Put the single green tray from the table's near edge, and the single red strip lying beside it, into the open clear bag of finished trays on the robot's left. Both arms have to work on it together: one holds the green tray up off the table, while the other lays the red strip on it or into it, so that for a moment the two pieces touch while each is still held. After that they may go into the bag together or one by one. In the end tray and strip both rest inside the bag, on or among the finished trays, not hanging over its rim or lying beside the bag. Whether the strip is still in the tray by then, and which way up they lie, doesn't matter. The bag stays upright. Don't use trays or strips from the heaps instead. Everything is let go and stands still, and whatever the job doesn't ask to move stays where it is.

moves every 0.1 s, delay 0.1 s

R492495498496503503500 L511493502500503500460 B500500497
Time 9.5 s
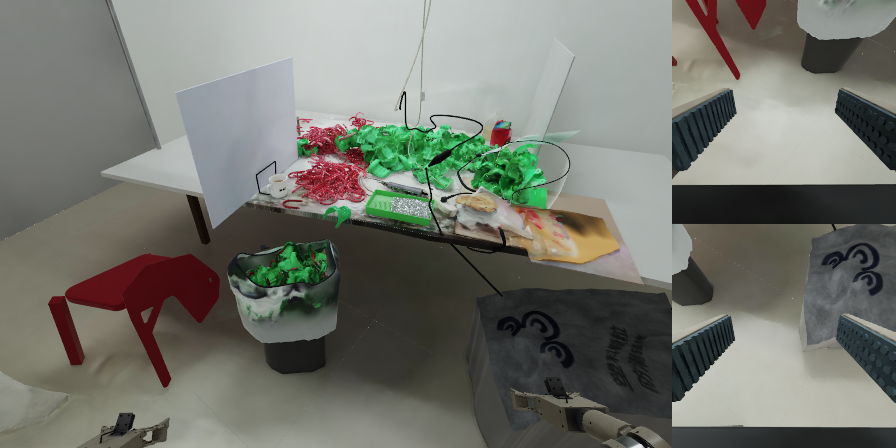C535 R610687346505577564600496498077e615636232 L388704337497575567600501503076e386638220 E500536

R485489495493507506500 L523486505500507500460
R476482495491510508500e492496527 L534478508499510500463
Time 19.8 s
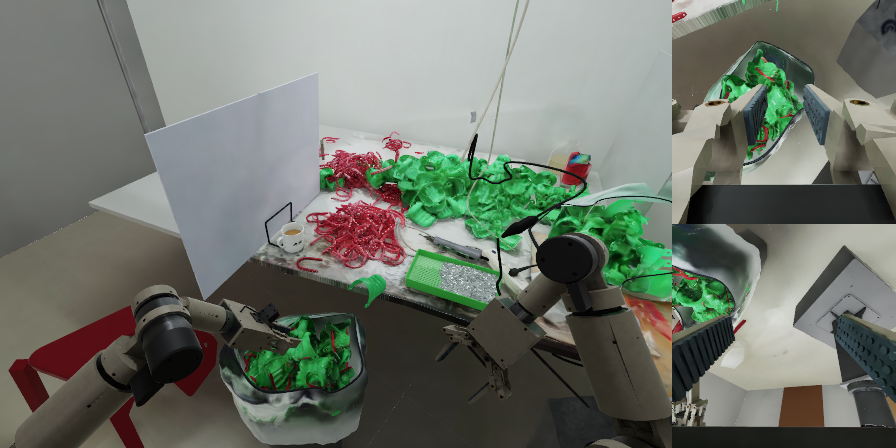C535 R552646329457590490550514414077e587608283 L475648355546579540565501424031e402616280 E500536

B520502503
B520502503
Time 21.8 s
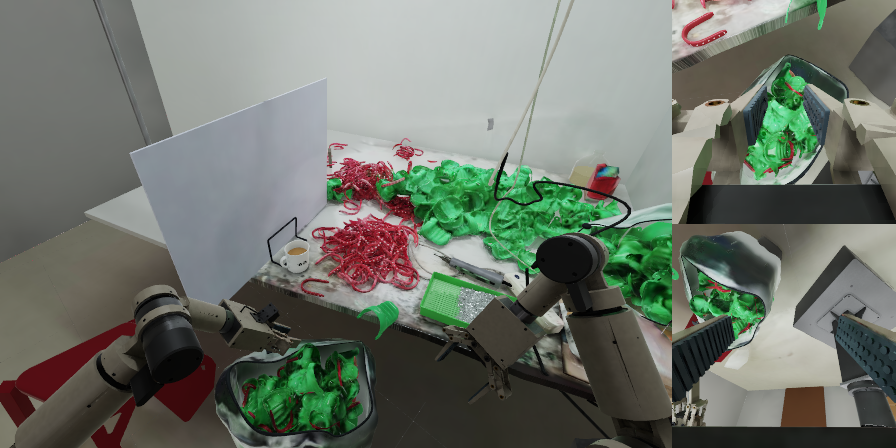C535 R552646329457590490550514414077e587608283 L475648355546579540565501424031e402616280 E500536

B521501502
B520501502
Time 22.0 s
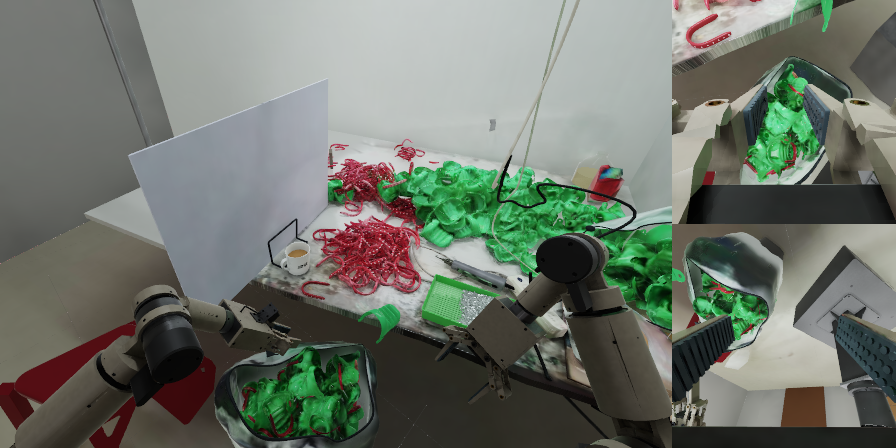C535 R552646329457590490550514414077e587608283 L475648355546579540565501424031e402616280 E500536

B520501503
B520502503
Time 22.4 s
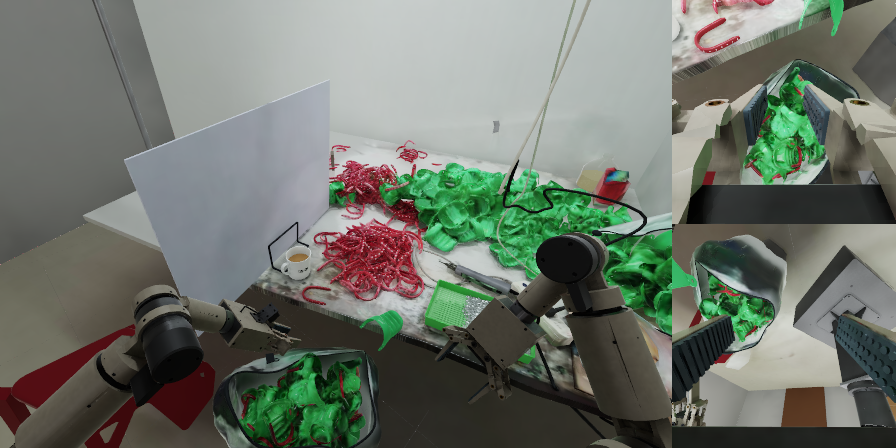C535 R552646329457590490550514414077e587608283 L475648355546579540565501424031e402616280 E500536

B520501502
B520501502
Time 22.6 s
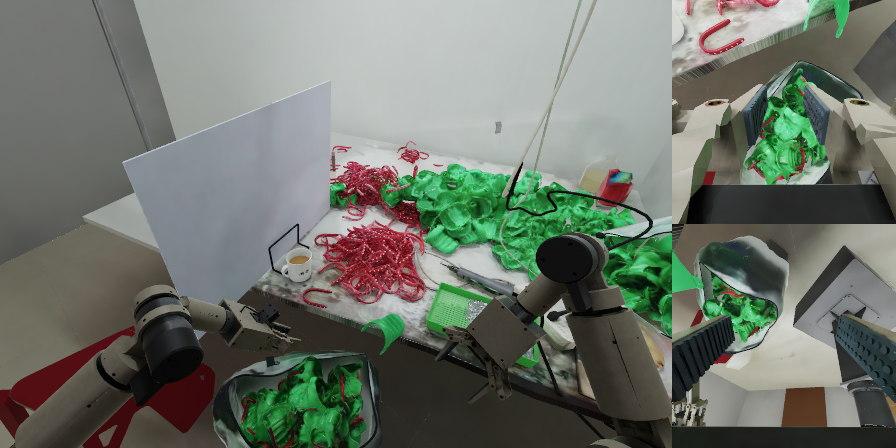C535 R552646329457590490550514414077e587608283 L475648355546579540565501424031e402616280 E500536

B520501502
B520501503
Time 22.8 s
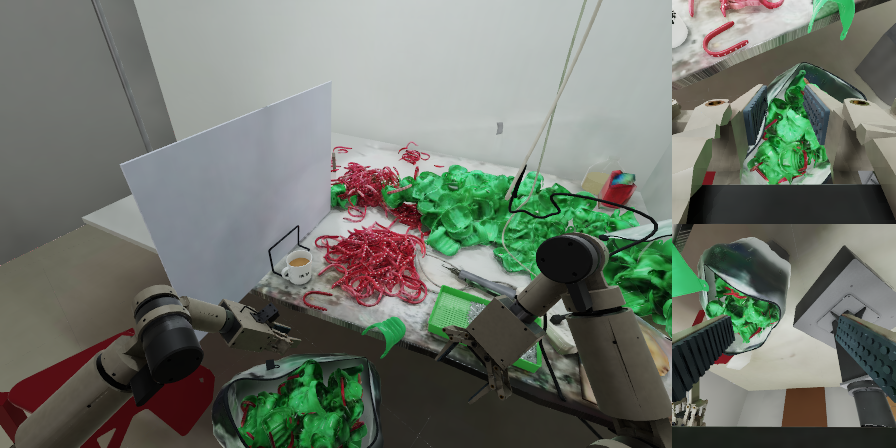C535 R552646329457590490550514414077e587608283 L475648355546579540565501424031e402616280 E500536

B520501503
B520501503
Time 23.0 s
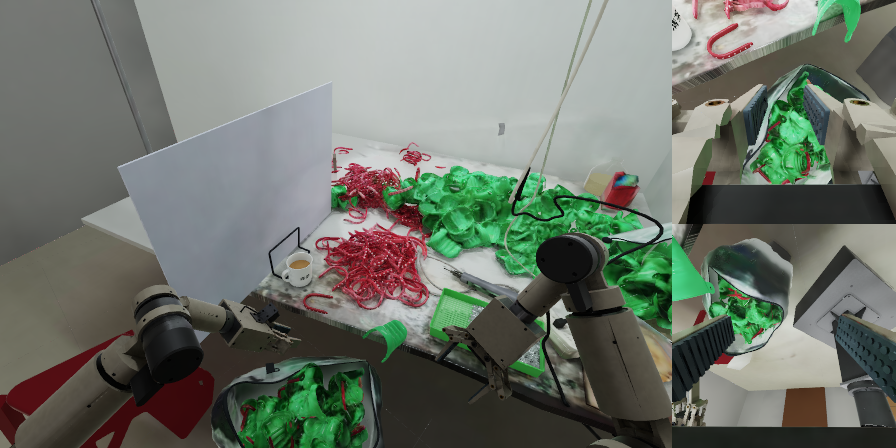C535 R552646329457590490550514414077e587608283 L475648355546579540565501424031e402616280 E500536

B520502502
B520502502
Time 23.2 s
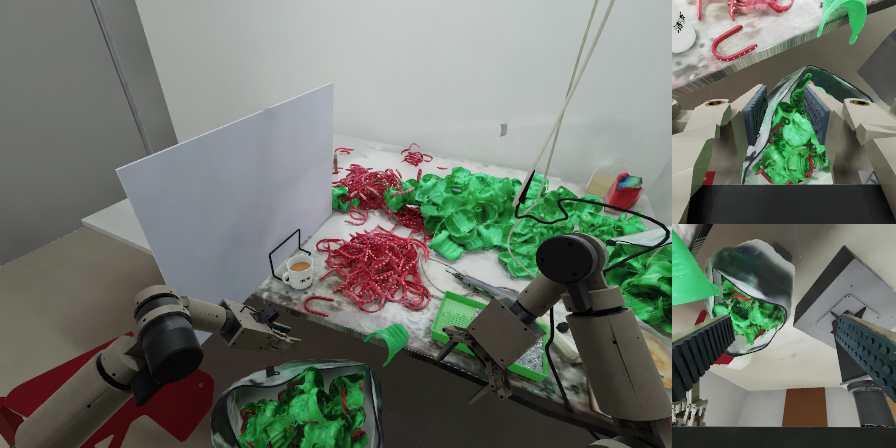C535 R552646329457590490550514414077e587608283 L475648355546579540565501424031e402616280 E500536

B520502502
B520501503
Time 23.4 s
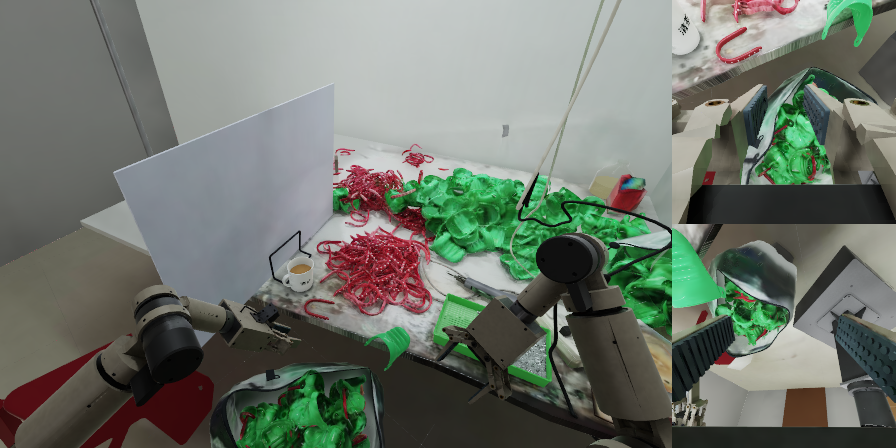C535 R552646329457590490550514414077e587608283 L475648355546579540565501424031e402616280 E500536

B520501503
B520501503
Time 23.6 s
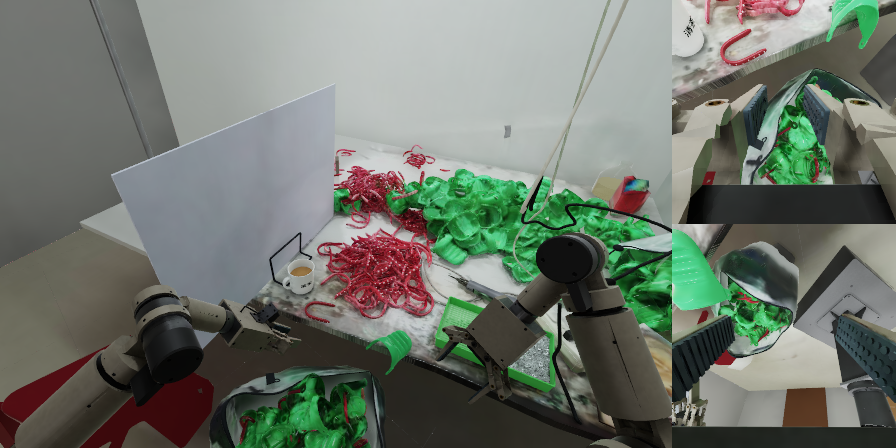C535 R552646329457590490550514414077e587608283 L475648355546579540565501424031e402616280 E500536

B520501503
B520501502
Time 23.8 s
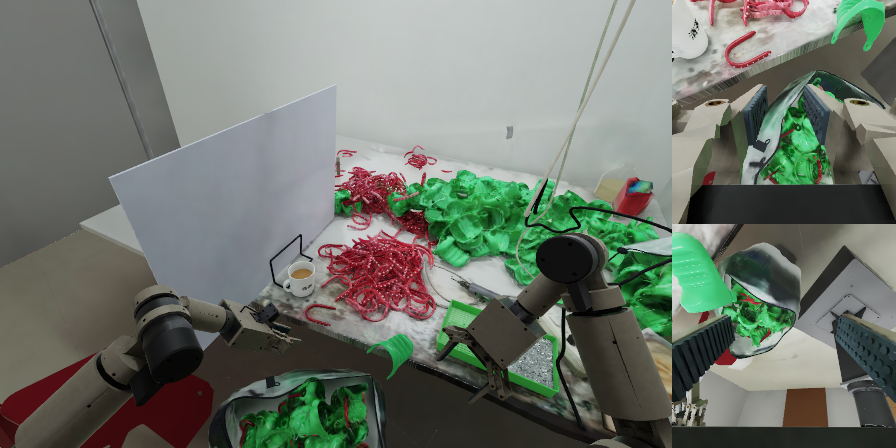C535 R552646329457590490550514414077e587608283 L475648355546579540565501424031e402616280 E500536

B520501502
B520502502
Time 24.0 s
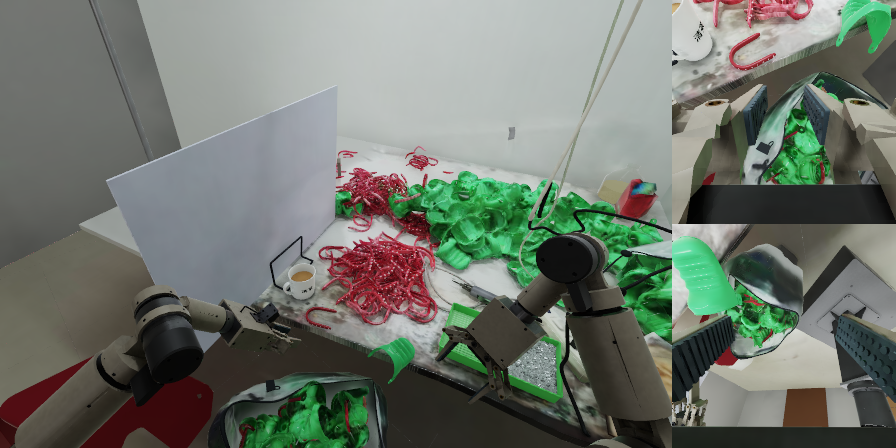C535 R552646329457590490550514414077e587608283 L475648355546579540565501424031e402616280 E500536

B521502502
B521502503
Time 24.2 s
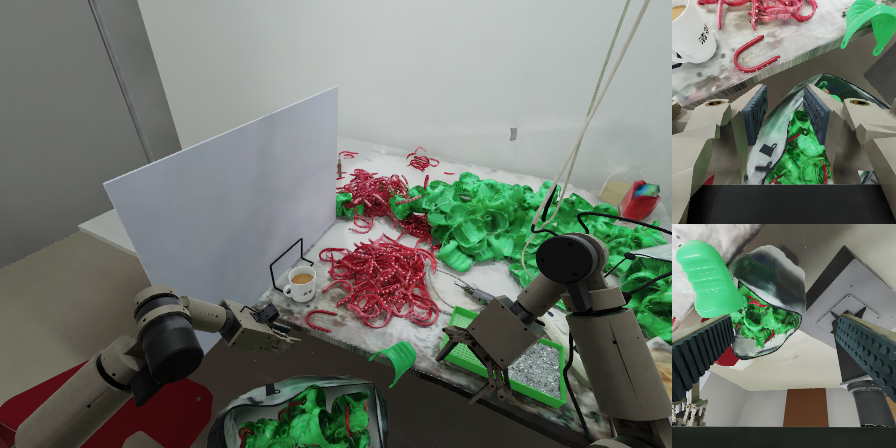C535 R552646329457590490550514414077e587608283 L475648355546579540565501424031e402616280 E500536

B521501503
B520501503
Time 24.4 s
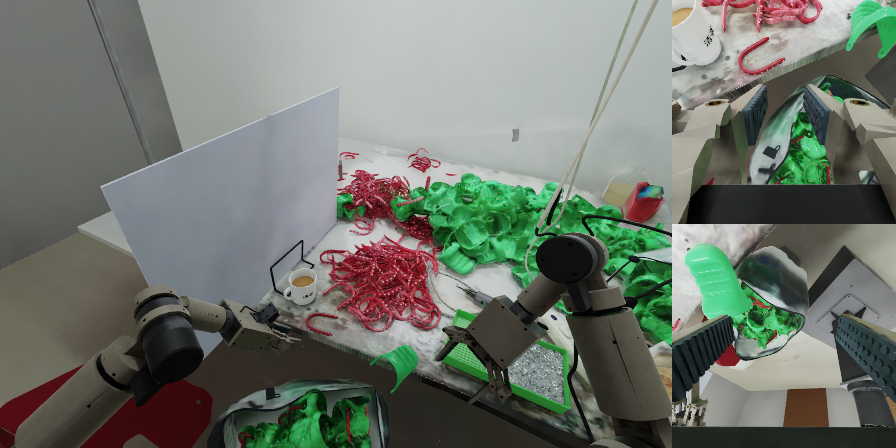C535 R552646329457590490550514414077e587608283 L475648355546579540565501424031e402616280 E500536

B520501502
B520501502
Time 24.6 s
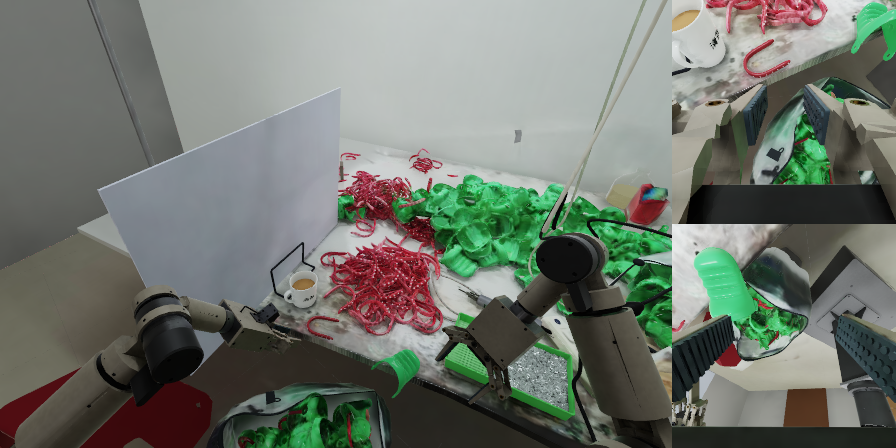C535 R552646329457590490550514414077e587608283 L475648355546579540565501424031e402616280 E500536

B520501502
B520501502
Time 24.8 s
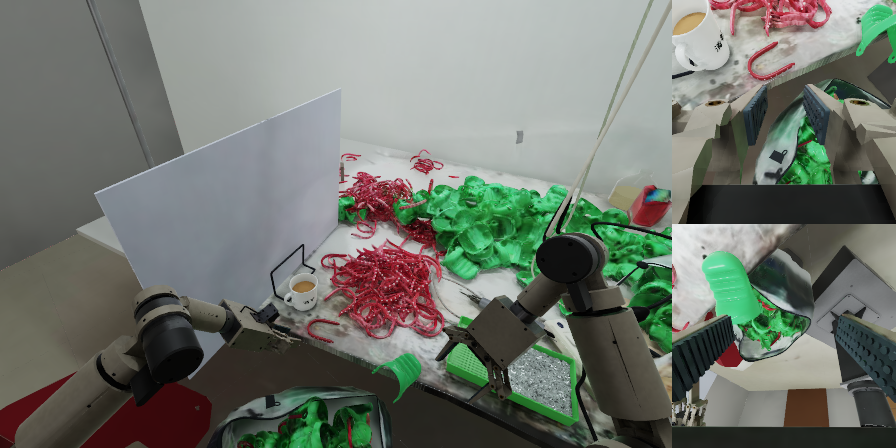C535 R552646329457590490550514414077e587608283 L475648355546579540565501424031e402616280 E500536

B520502503
B520502503
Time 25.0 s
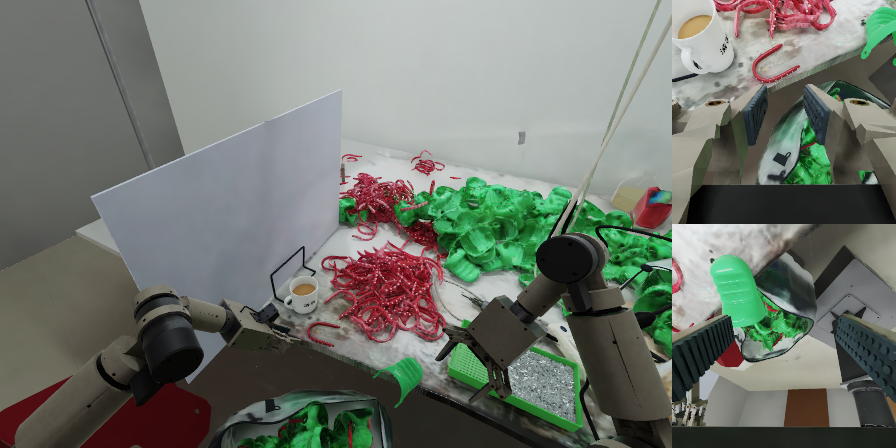C535 R552646329457590490550514414077e587608283 L475648355546579540565501424031e402616280 E500536

B520502503
B520501503
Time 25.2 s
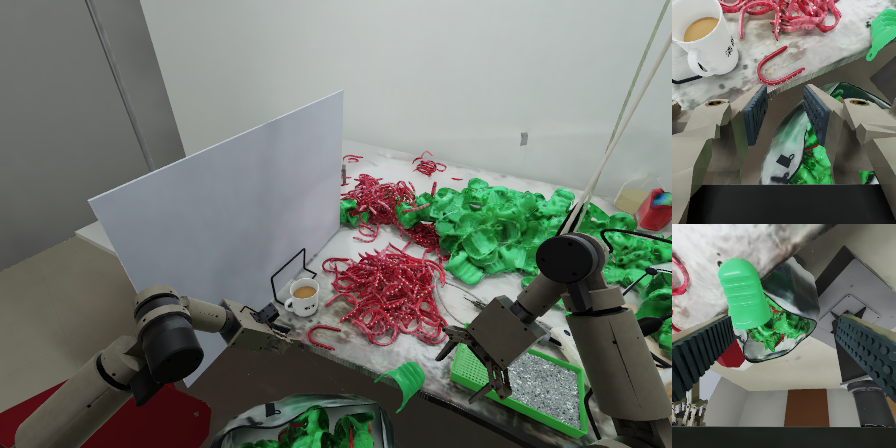C535 R552646329457590490550514414077e587608283 L475648355546579540565501424031e402616280 E500536

B520501502
B520501502
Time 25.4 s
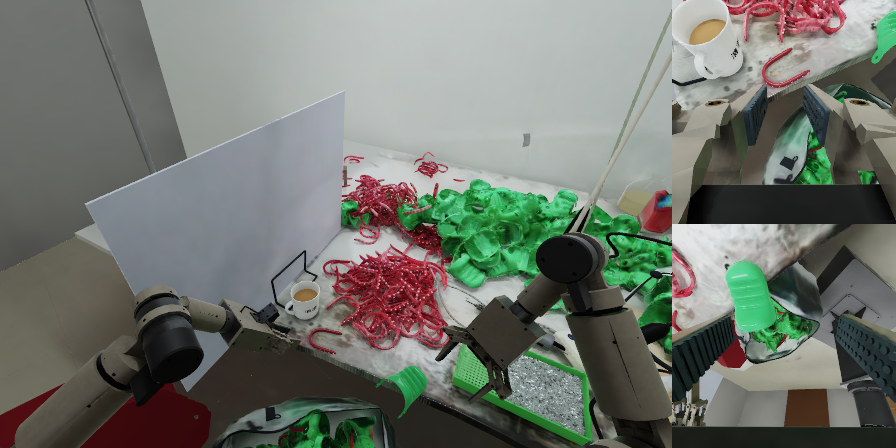C535 R552646329457590490550514414077e587608283 L475648355546579540565501424031e402616280 E500536

B515501502
B511501501
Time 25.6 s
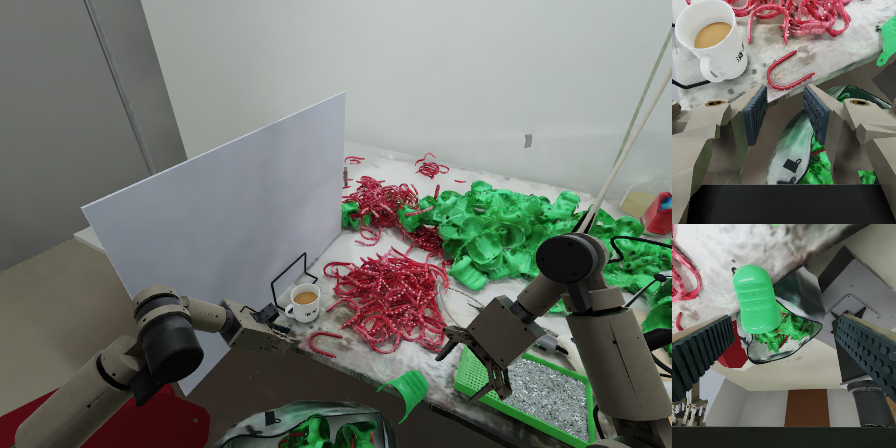C535 R552646329457590490550514414077e587608283 L475648355546579540565501424031e402616280 E500536

B506501501
hold
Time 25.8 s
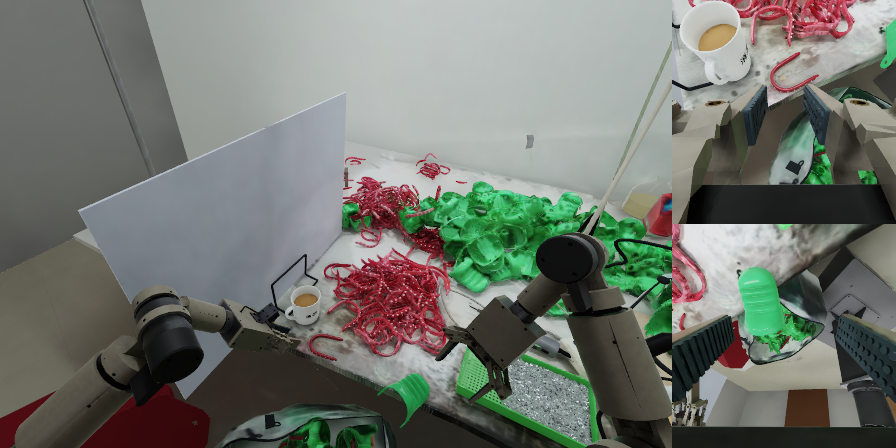C535 R552646329457590490550514414077e587608283 L475648355546579540565501424031e402616280 E500536

hold
hold
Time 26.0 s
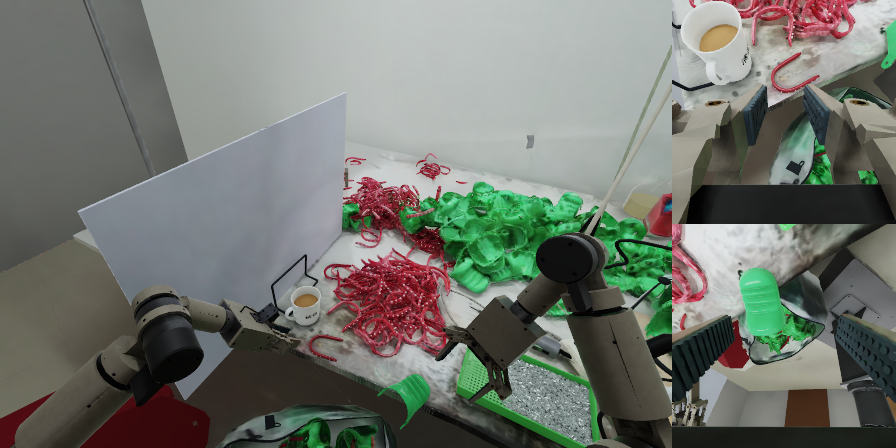C535 R552646329457590490550514414077e587608283 L475648355546579540565501424031e402616280 E500536

hold
E500610
E500610
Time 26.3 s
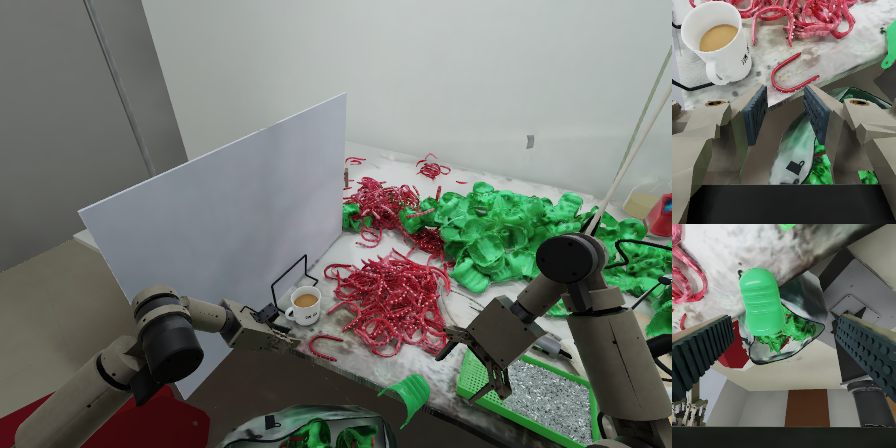C539 R552645329457590490550514414077e587607282 L474647355546579540565501424031e402615279 E500541

E500568
E500518
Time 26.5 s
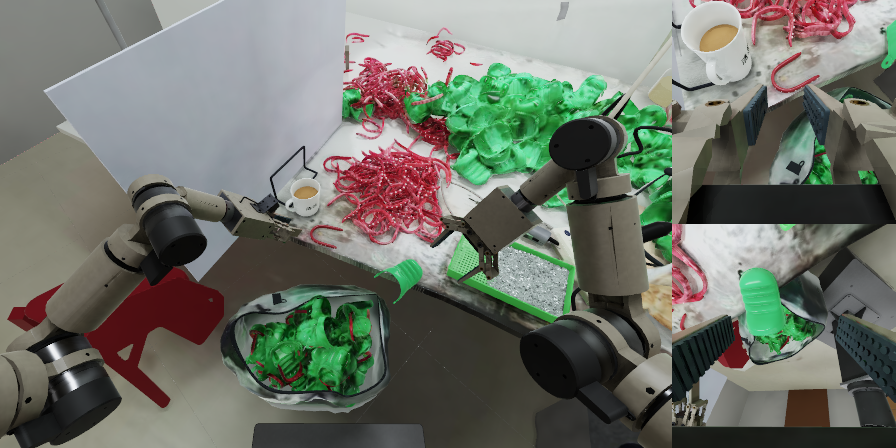C555 R551640328457590490550514414077e587603282 L474643354546579540565501424031e402611278 E500555

hold
hold
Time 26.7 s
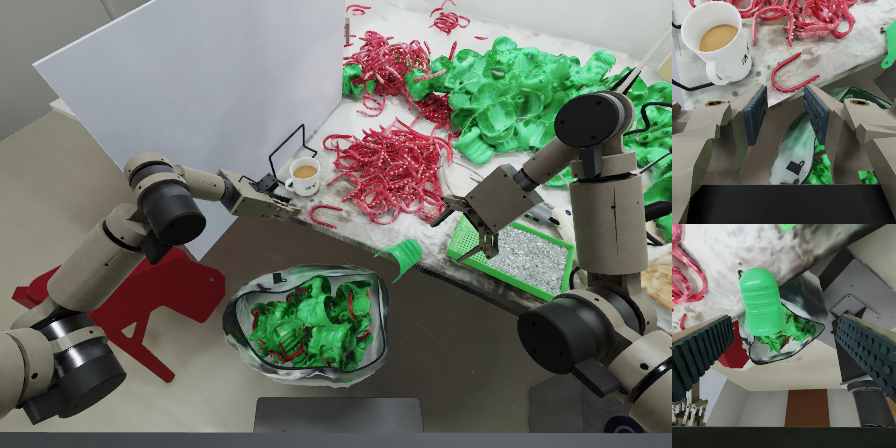C557 R551640328457590490550514414077e587603282 L474642354546579540565501424031e402611278 E500558

R494510505 L506509509500498499500
R487519511499500502500 L512519519500496499500
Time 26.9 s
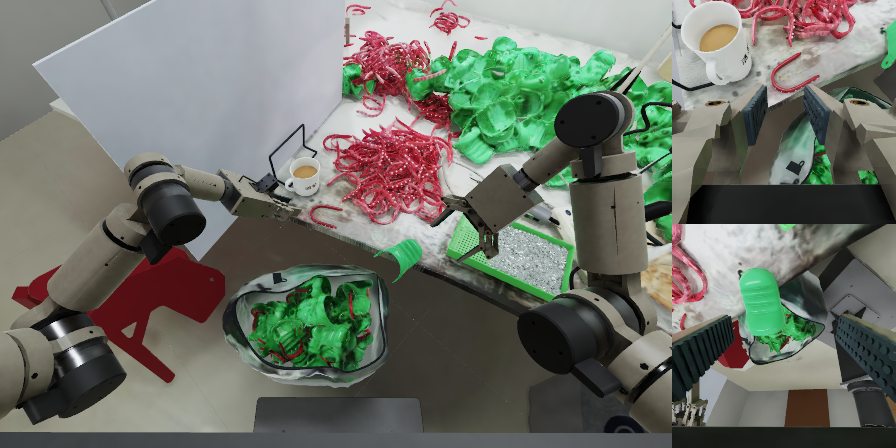C557 R551641328457590490550514414077e587603282 L475643355546579541566501424031e403611278 E500558

R485522513 L514523522500495500500
R485522515499501502500e508496505 L514524523500495500500
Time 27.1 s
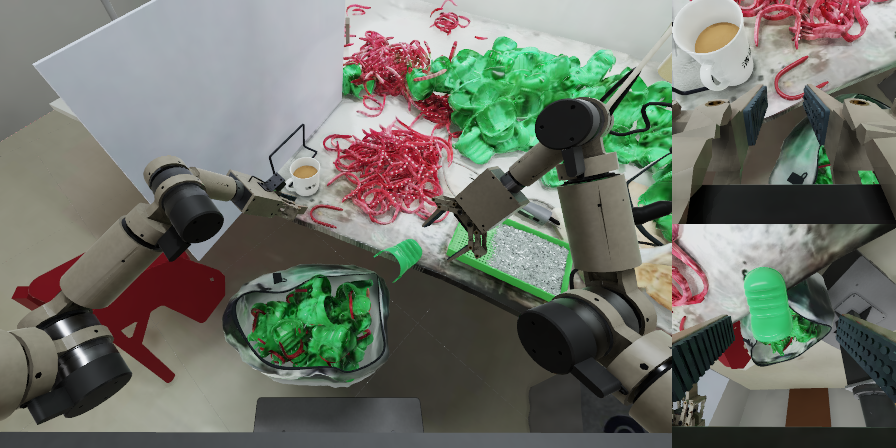C557 R548645331456589489549514414077e587602282 L478648360545578543568500427031e405610279 E500558

R487519512e512496505 L512520519500496500500
R492516509 L509515514500497500500e505489509
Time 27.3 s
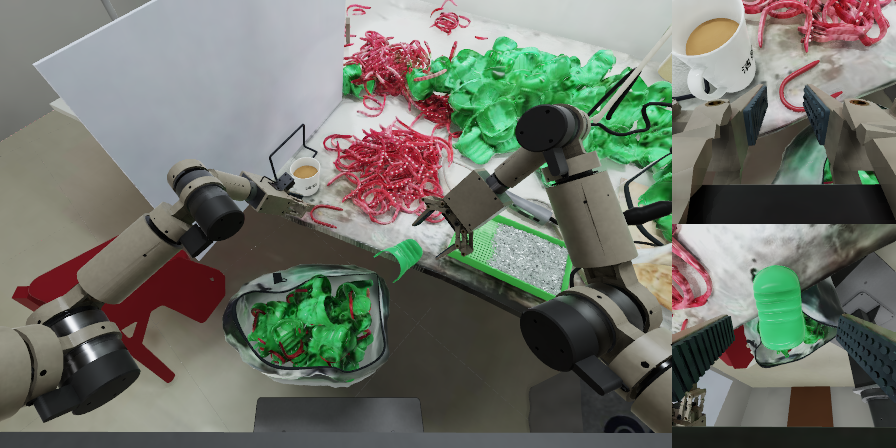C557 R544650334454588489549515414077e588601283 L481653364544578544571500429031e409608280 E500558

R496508504 L505507507e500492508
R501502501 L500502502
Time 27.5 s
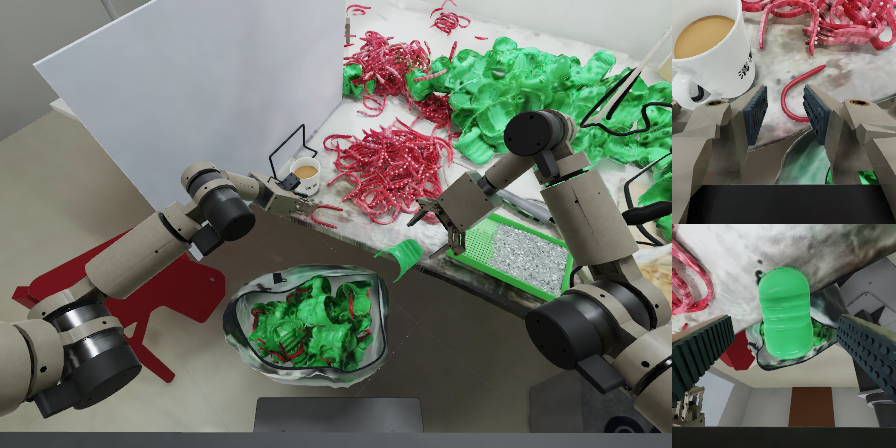C557 R542652336454588489549514414077e590601284 L482655367543578545572500431031e409606281 E500558

hold
hold
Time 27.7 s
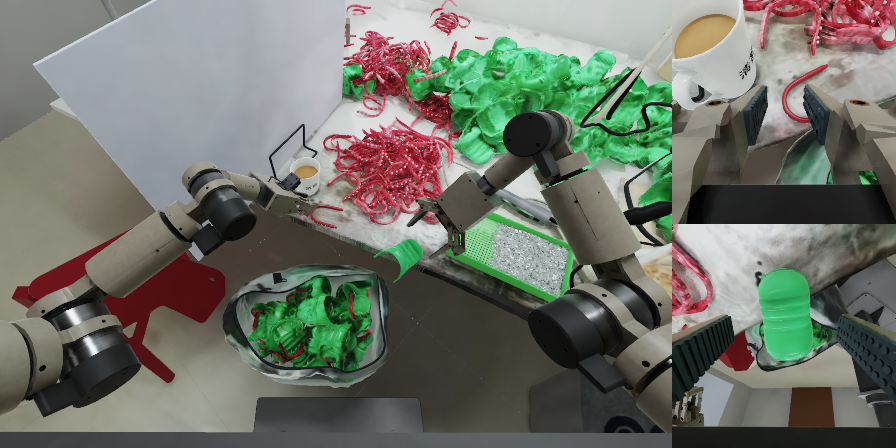C557 R542653336454588489549514414077e591600284 L482656367543578545572500431031e409606281 E500558

hold
hold
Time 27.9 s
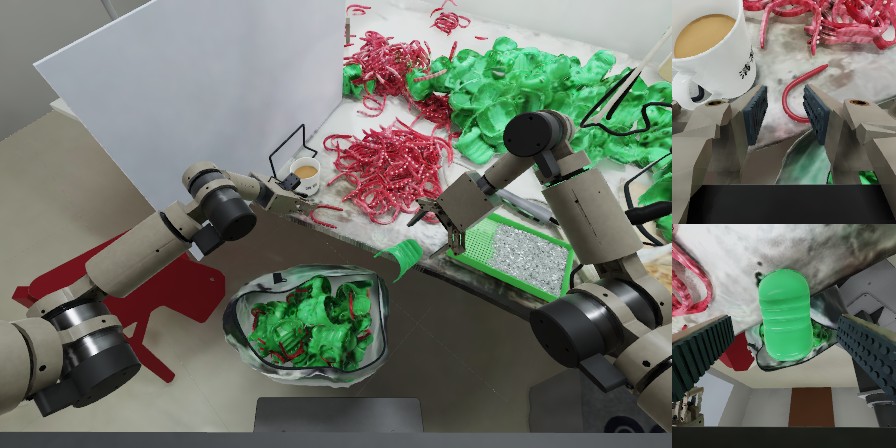C557 R542653336454588489549514414077e592600284 L482656367543578545572500431031e409606281 E500558

hold
Re495501499
